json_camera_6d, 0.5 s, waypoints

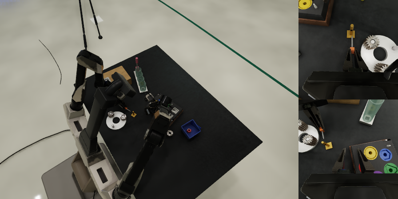R -11 45 1122, -47 -14 87, 79 -50 35, 38. L -169 58 1156, 62 73 29, -59 67 -45, 11. Camera 1038, -1 -55 -84
{"right": {"position": [-0.011, 0.045, 1.122], "rotation": [-0.385, -0.855, -0.348, 0.794, -0.499, 0.349], "gripper": 0.038}, "left": {"position": [-0.169, 0.058, 1.156], "rotation": [0.524, -0.110, -0.845, -0.586, 0.673, -0.451], "gripper": 0.011}}

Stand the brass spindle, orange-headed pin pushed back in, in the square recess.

{"right": {"position": [-0.075, 0.063, 1.096], "rotation": [-0.413, -0.756, -0.507, 0.659, -0.633, 0.406], "gripper": 0.036}, "left": {"position": [-0.169, 0.058, 1.156], "rotation": [0.524, -0.110, -0.845, -0.587, 0.672, -0.451], "gripper": 0.000}}
